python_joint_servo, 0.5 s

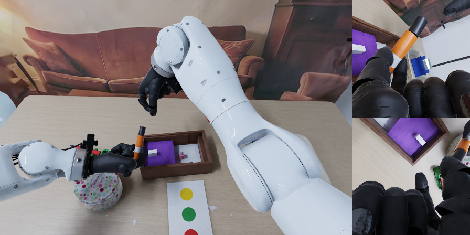R joints -28 -99 64 -51 -57 -18 78, 531 54 247, -59 28 -75, -80 -28 53, 33, tips 5 -127 191, 5 -169 193, -6 -136 119, 4 -134 105, 26 -135 103. L joints 24 -28 11 -97 135 24 32, 448 101 169, 77 -28 -57, -34 -94 0, 15, tips 21 139 188, 21 166 184, -1 143 106, 14 142 90, 39 133 86. Camera 89 -14 686, 69 0 -73, -1 -100 -1
right.servo_j([-0.487, -1.732, 1.115, -0.883, -1.002, -0.318, 1.362])
right.gripper.move(0.033)
right.move_thumb(0.005, -0.127, 0.191)
right.move_index(0.005, -0.169, 0.193)
right.move_middle(-0.006, -0.136, 0.119)
right.move_ring(0.004, -0.134, 0.105)
right.move_little(0.026, -0.135, 0.103)
left.servo_j([0.425, -0.483, 0.194, -1.695, 2.357, 0.416, 0.551])
left.gripper.move(0.015)
left.move_thumb(0.021, 0.139, 0.188)
left.move_index(0.021, 0.166, 0.184)
left.move_middle(-0.001, 0.143, 0.106)
left.move_ring(0.014, 0.142, 0.090)
left.move_little(0.039, 0.133, 0.086)

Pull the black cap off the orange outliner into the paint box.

right.servo_j([-0.367, -1.826, 1.103, -0.638, -0.985, -0.341, 1.381])
right.gripper.move(0.034)
left.gripper.move(0.000)
left.move_thumb(0.020, 0.139, 0.189)
left.move_index(0.021, 0.166, 0.185)
